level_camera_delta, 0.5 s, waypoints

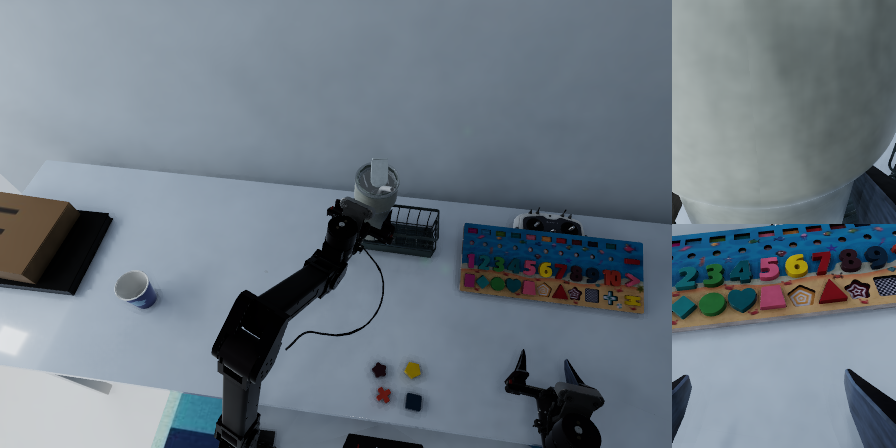R 443 868 217, 21 20 96, 97 4 -22, 88. L 93 794 566, 51 17 84, 86 -1 -52, 82. Camera 939, 0 84 54, 100 0 0

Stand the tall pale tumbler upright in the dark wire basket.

R500500500 L500499501500500500506
